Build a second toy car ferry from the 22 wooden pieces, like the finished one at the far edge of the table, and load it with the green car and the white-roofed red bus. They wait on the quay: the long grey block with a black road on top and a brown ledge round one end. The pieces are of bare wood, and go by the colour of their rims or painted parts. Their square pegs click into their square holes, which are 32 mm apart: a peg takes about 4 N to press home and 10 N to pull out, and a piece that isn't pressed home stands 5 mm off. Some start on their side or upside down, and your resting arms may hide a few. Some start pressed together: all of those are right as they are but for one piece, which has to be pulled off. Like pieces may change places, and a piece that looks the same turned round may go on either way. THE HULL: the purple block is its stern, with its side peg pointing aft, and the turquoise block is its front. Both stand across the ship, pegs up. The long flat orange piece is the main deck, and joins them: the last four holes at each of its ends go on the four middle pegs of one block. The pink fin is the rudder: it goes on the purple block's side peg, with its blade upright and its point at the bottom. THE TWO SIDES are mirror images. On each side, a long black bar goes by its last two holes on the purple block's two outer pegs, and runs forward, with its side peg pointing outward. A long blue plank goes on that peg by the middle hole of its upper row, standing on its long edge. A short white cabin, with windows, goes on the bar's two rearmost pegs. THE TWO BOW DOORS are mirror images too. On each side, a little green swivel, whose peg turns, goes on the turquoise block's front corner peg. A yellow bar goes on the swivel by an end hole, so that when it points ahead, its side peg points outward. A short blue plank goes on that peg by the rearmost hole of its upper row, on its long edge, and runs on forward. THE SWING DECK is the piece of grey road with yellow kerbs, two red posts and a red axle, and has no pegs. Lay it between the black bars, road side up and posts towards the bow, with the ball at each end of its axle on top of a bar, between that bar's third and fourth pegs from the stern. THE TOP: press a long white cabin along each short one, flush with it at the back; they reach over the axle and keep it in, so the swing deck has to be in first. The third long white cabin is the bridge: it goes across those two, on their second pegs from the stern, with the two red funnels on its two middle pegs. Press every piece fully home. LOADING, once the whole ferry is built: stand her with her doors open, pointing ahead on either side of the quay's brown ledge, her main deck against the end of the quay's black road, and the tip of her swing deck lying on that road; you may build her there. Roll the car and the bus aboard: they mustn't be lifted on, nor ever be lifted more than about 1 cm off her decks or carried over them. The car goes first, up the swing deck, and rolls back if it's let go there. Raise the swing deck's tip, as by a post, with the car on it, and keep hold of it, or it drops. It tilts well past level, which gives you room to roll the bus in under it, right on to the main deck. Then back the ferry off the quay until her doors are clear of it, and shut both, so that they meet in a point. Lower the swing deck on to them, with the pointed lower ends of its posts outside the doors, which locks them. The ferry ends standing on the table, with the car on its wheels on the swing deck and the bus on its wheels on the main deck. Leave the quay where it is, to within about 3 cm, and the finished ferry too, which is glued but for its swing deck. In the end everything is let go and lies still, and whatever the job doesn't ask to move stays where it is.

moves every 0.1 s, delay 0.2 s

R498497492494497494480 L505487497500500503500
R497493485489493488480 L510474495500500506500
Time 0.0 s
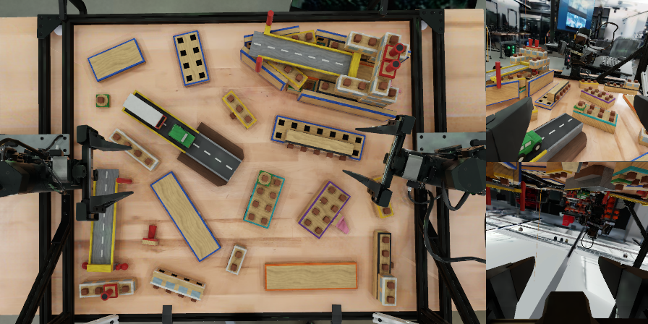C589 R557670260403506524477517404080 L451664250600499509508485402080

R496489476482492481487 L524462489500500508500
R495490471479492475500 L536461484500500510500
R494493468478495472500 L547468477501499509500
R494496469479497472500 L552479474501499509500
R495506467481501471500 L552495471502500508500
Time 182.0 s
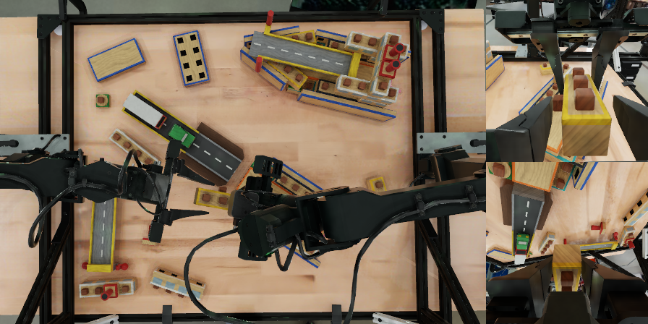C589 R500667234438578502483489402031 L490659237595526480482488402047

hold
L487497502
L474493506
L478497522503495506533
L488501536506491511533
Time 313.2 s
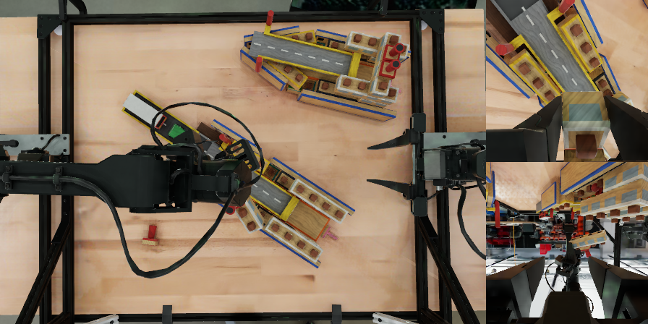C589 R563662253406534500500500400054 L498660253538592507578465552032

R486474515497514478500 L515499552497472489490
R478472518497517473500 L523519544498478490490
R467478518501519472500 L526541526499488495490
R459489518504520472500 L526550513500495498490
R452507514508518473500 L519545503
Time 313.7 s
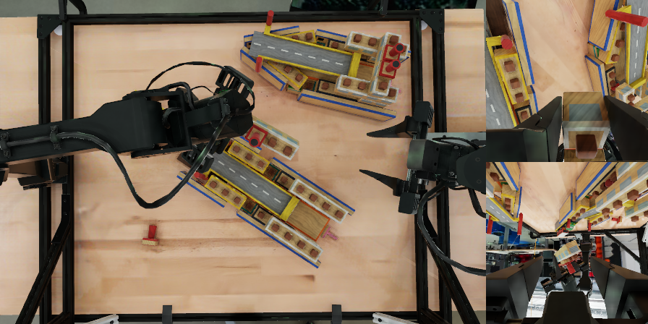C589 R555650259427566518477502403059 L506664277547585523541456580032

R450517512511517475500 L512534503
R453527508513514479500 L506516502
R457532506513512481500 L502505501
R468529503511509486500
R478522501509506490500
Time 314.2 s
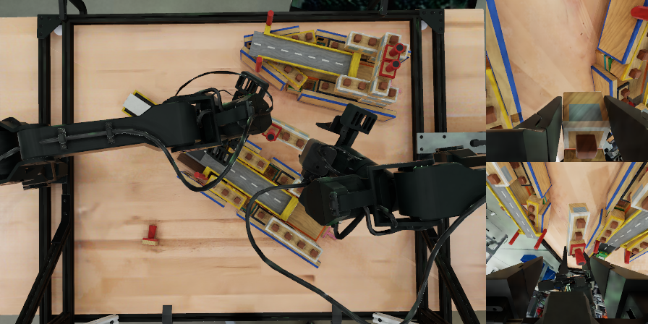C589 R531660264469582549459535416059 L511679278546586523541456580032

R489511500504502496500
R496503500 L500498501
R500500500
hold
hold
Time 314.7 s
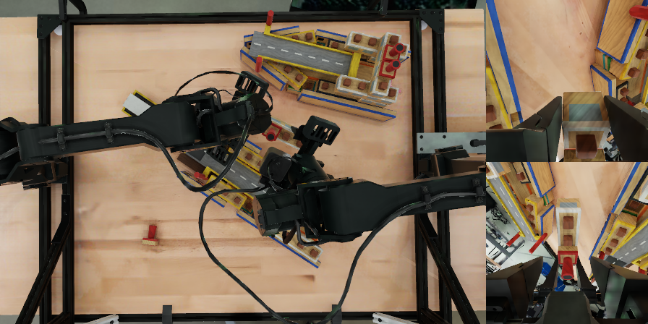C589 R525666264478580557459545421059 L512678278546586523541456580032

hold
R498507505500501499500
R496514510499502498500
R495519513
R495520513
R496518512
R496515510
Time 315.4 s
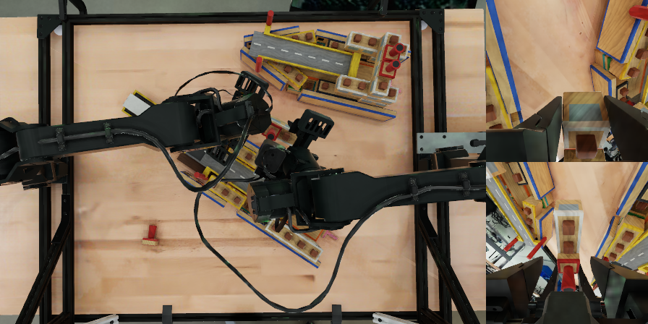C589 R523672268480580556458545421059 L511678278546586523541456580032

R498508506
R499504501
R500500500500500500460
R500500500500500500460
R500501500500499499460
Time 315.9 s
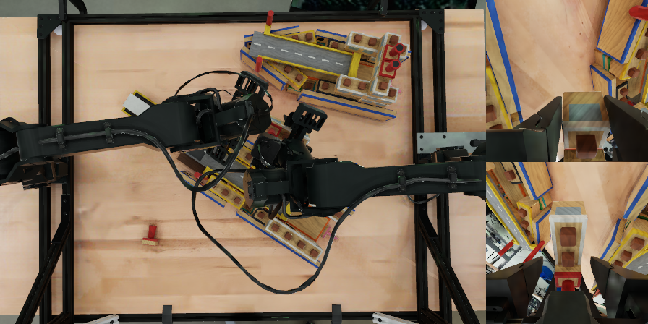C589 R522676271480581556458545421048 L511678278546586523541456580032

R499500500500500500470
R500500500500500500470
R500501500500500500470
hold
hold
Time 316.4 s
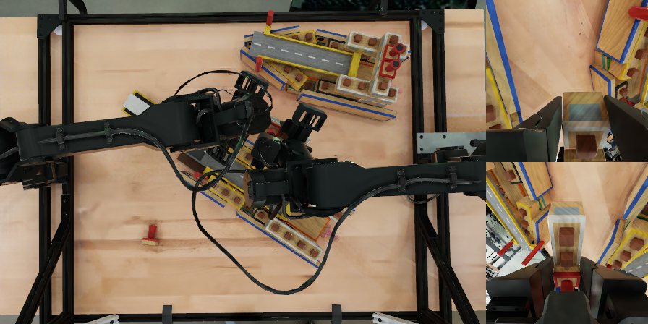C589 R522676271480581556458545421031 L511678278546586523541456580032

hold
hold
L500500500499500500517
L500499500500500500517
L500500500500500500515
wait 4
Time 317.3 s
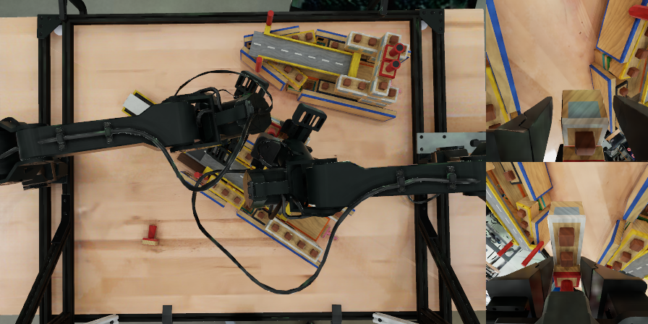C589 R522676271481581556458545421031 L512678278547585523541456580047

L493488497
L486476494
L484472487504512500533
L485476482508522501533
R510495492497495498490 L488486479512532501521
R520490484495489496490 L491493478513535500500
R535485473492481493490 L492496478515537499500
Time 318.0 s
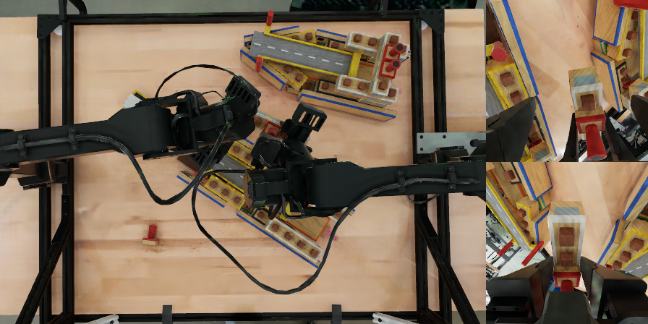C589 R523675270480581555460544420031 L505667271551584518560451563079

R546483468490477492490 L491495478516537498500
R553484466489474492490 L492496479517537496500
R555487467489474492490 L492497479516536495500
R547492464488469492490 L495497479517535494500
R538495460486465493490 L497497478518535494500
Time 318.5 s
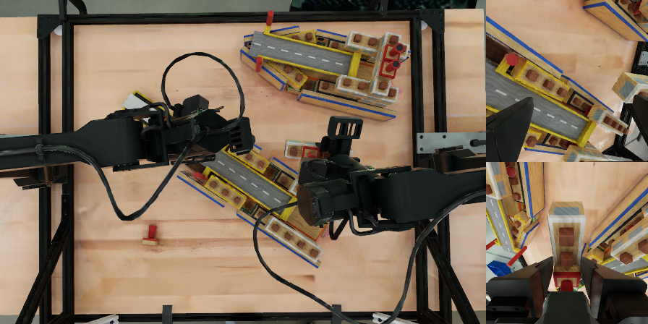C589 R546667256475592531500532405031 L501665261561579502579439500079

R514498457486463495490 L501498479519535492500
R496497455486463497490 L503498480519534491500
R476497453486462500490 L507499480520533490500
R466497451486462502490 L510498480520533489500
R467501458488468504490 L513499479520532488500
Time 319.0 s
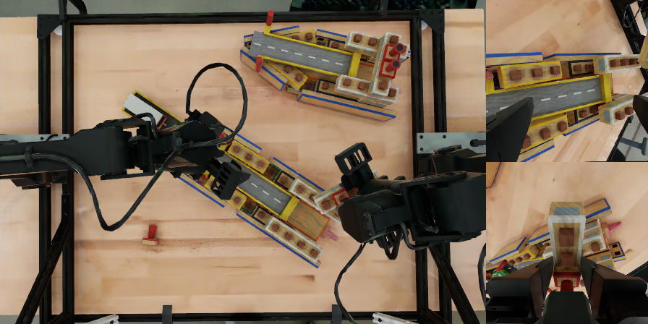C589 R552665234476597491559507420031 L502664250567573487552441439079

R472505465490474505490 L515500479520532487500
R485516481494486503490 L516500479521531486500
R494524493498495501490 L516500479521530485500
R500518499 L515499478521530483500
R500505499 L514499479520530483500
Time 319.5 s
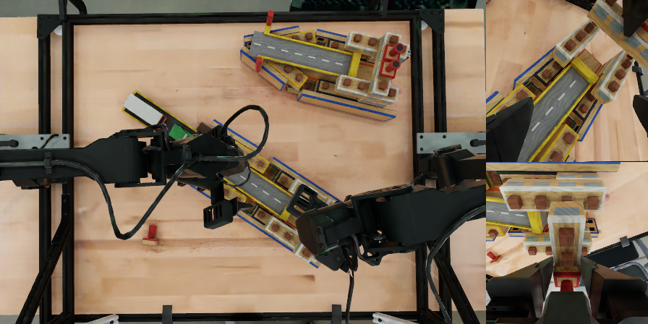C589 R541671220479593468584500446031 L509664240571565472496464407079

L512499482518525484500
L510500484516521486500
L505499491509511492500
L502500497502504498500
hold
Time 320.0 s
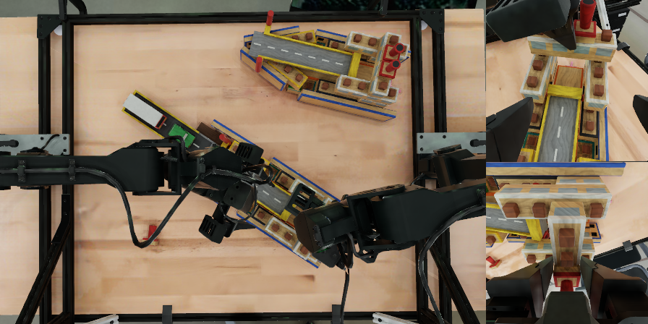C589 R541672220479593469584500445031 L515664232571558460453497412079

hold
hold
hold
R501499501501500500490
R501498501502500500490
R500498501
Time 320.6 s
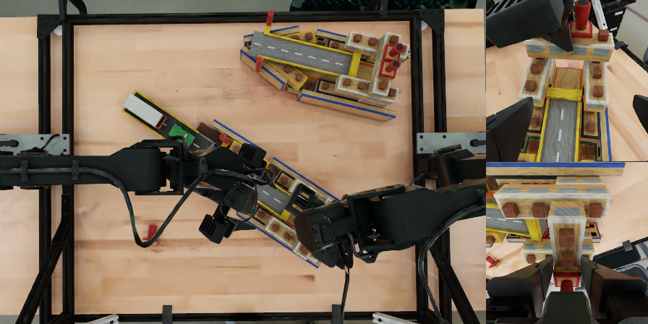C589 R541672220479593469584500445031 L515664232571557460454496411079

hold
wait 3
R499502500
R500504500
R500506501
R500507500
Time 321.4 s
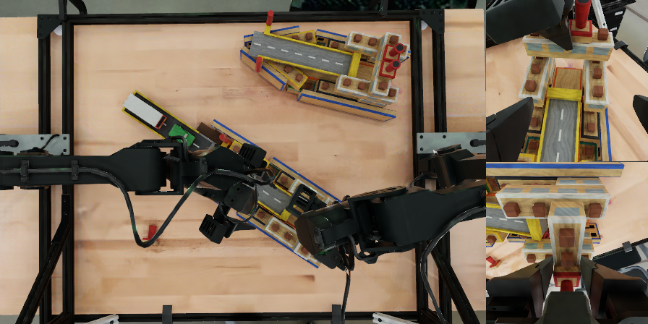C589 R541672220479593470584501446031 L515664232571557460454496411079

R501507501501500499490
R502506501
R502505502502500499490
R502506501
R501507501
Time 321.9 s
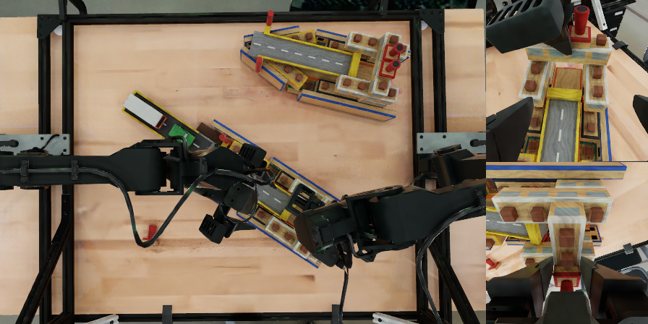C589 R541674220479593470584501446031 L515664232571557460454496411079

R501508501
R501506502
R503506502501500498490
R503507502502500497490
R503509502502500497490
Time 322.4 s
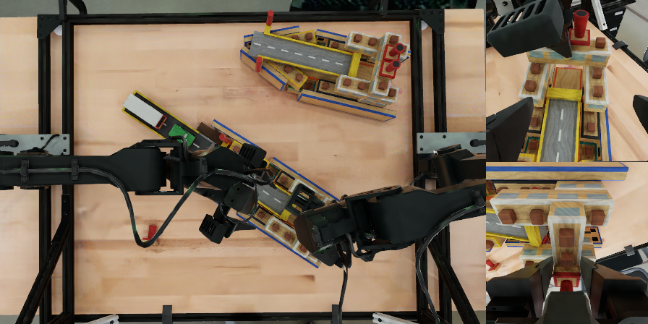C589 R541675220479593470584502445032 L515664232571557460454496411079

R503508502502500497490
R503509503502501497490
R505511503502501496490
R500500500500500500490
R500500500
R501505501
R502505502
R502505501
R502505502
R502503500 L494510491504503503480
R502501499500500499490 L488516481507505505480
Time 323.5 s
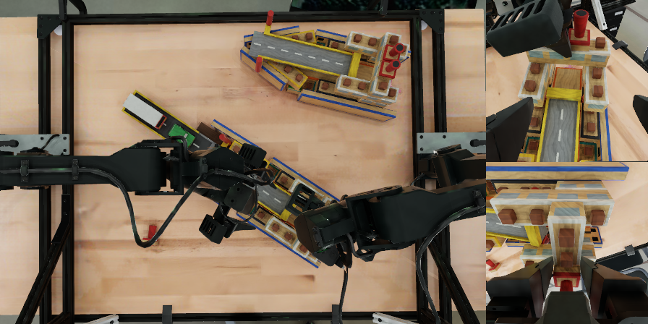C589 R541675220478593470584502445032 L515664232571557460454496411079

R501501499499500499523 L477528470512510509488
R501502500500500499523 L469534467515512511500
R504491504500500499521 L462537465518516512500
R506478508500500499505 L459536466519517512500
R511470516499506505500 L455534472521519512500
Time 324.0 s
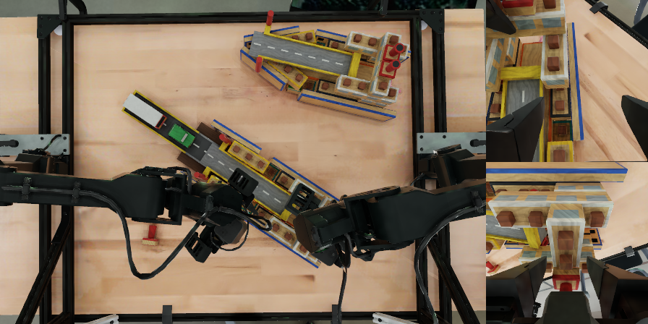C589 R541675221480594471583501445053 L503677218554575462439504421060

R516469521499512510500 L451533475521520512500
R521475527497520516500 L446530480523522512500
R525481531495525520500 L444527484523524511500
R526489530492527522500 L443523491524526511500
R524493529491527522500 L444519496524527511500
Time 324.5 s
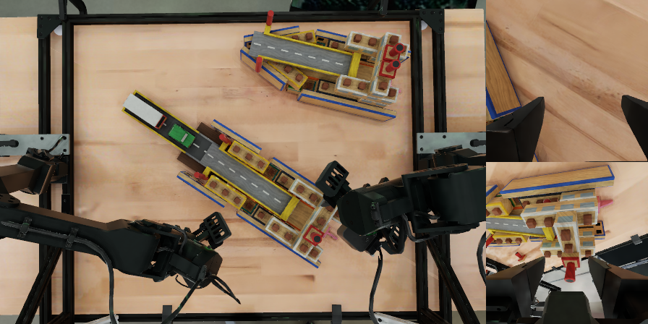C589 R550661232455586475566513426054 L477692205524595480412512454060

R522497527490525522500 L446513502525528510500
R521500526489524523500 L448510505524529510500
R518504525487523523500 L461505506519523508500
R516506525486522524500 L472503506515518506500
R511506520488518521500 L487500504507509502500
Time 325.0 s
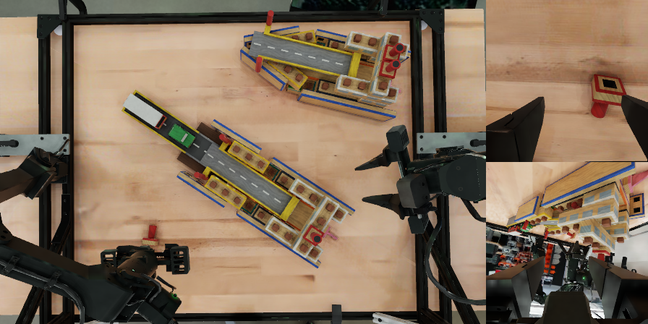C589 R560660246418556490521514403054 L452698205503599513400503503060

R508506516490514517500 L496500502502503501500
R504504508495507509500
R501502503499502502500
hold
hold
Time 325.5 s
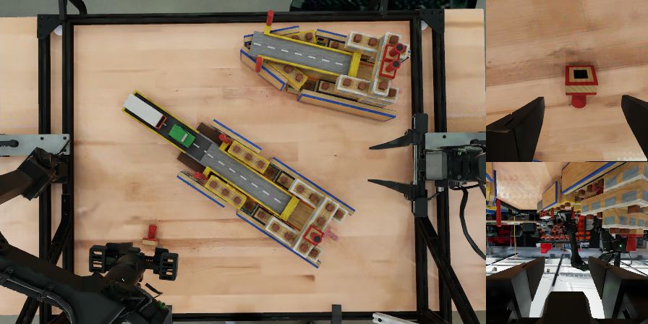C589 R563661252406534501500502400054 L449698206502598519401500511060

hold
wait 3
L501509502
L500519504
L500525505
L501525505501500500500
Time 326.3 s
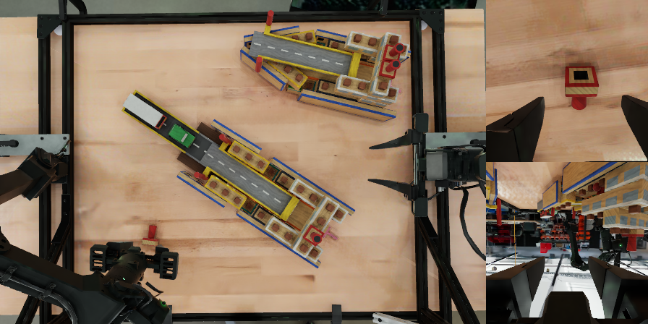C589 R563661253406534501499502400054 L449702207502598519401500510060

L500522504
L500517503
L500509502
L500503501
L500500500500501500460
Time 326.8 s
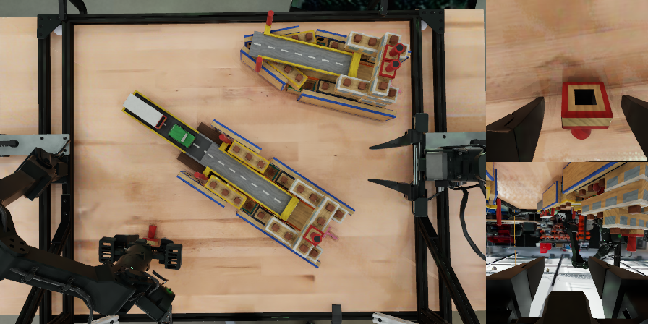C589 R563661253406534501499502400054 L449711209501598519401499510060

L500500501500500500460
L500500501500500500460
L500500501501500500470
L500500500500500500470
L501500500500500500470
